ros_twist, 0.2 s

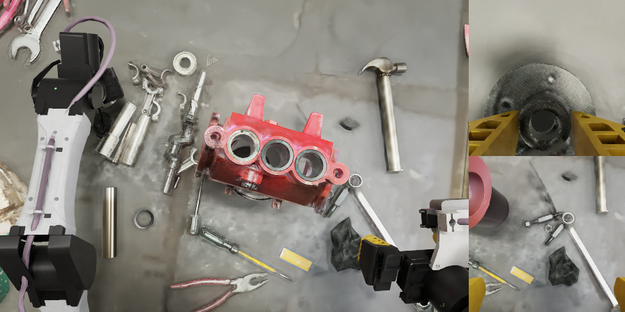R 272 -269 314, 45 2 -89, 2 -100 -1, 94. L 580 241 29, 35 13 -93, 34 -94 -1, 37. Camera 349 9 808, 9 -8 -99, -2 -100 7

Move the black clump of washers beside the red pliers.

right_twist: {linear: {x: 0.000, y: 0.000, z: 0.000}, angular: {x: 0.00, y: 0.00, z: 0.00}}
right_gripper: {position: 0.094}
left_twist: {linear: {x: -0.101, y: -0.032, z: 0.057}, angular: {x: 0.01, y: -0.01, z: -0.20}}
left_gripper: {position: 0.022}
